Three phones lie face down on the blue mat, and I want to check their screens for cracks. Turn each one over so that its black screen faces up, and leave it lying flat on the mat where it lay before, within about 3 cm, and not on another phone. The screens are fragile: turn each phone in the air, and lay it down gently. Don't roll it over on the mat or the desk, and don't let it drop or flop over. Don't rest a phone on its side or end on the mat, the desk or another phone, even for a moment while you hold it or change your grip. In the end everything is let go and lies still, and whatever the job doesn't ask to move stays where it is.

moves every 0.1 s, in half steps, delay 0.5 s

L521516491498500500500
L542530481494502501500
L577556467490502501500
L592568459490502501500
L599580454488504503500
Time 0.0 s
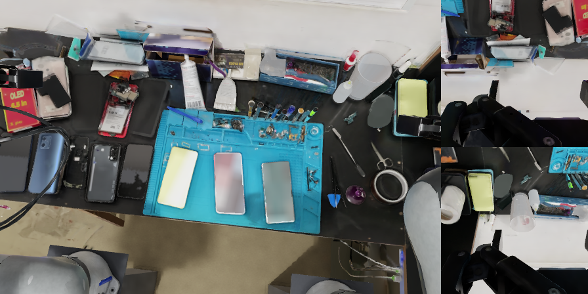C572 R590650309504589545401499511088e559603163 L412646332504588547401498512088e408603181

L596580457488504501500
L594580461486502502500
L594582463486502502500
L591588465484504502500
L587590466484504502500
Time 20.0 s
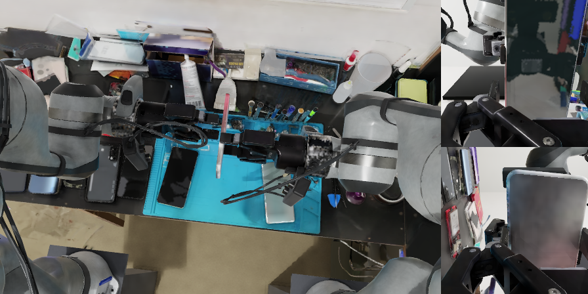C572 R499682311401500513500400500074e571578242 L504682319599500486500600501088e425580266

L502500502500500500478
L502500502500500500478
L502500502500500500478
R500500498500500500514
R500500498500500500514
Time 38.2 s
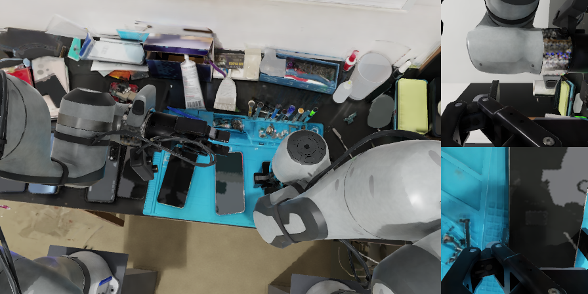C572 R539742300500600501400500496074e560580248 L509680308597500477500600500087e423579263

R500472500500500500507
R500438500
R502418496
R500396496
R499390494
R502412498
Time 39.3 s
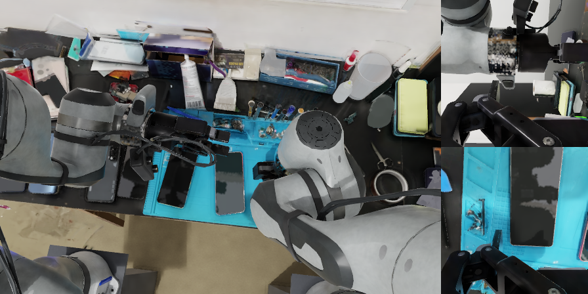C572 R539717300500600501400500496088e566576217 L509680308597500477500600500087e423579263

hold
hold
hold
hold
hold
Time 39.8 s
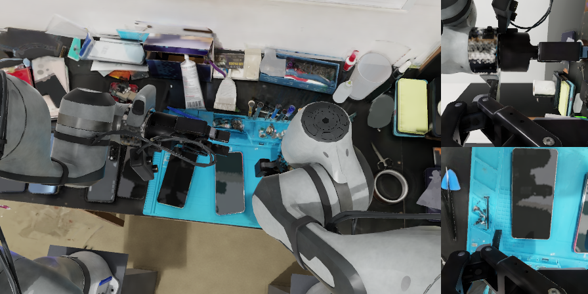C572 R539711300500600500400500496088e569577209 L509680308597500477500600500087e423579263

hold
hold
hold
hold
hold
hold
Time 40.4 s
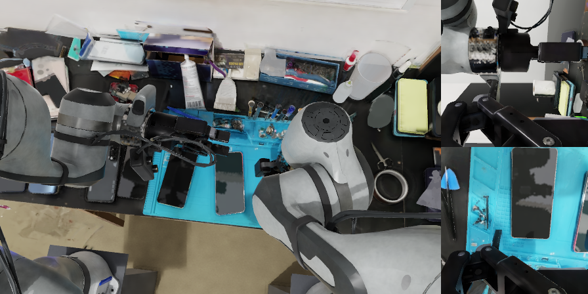C572 R539711300500600501400500496088e569577209 L509680308597500477500600500087e423579263

hold
hold
hold
hold
hold
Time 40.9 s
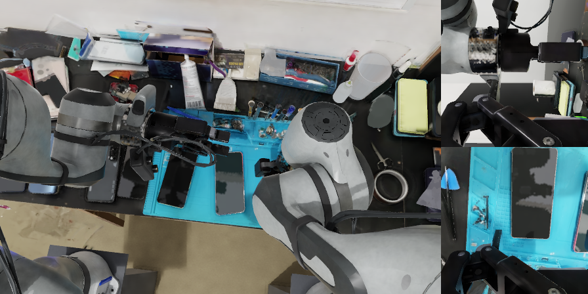C572 R539711300500600501400500496088e569577209 L509680308597500477500600500087e423579263

done
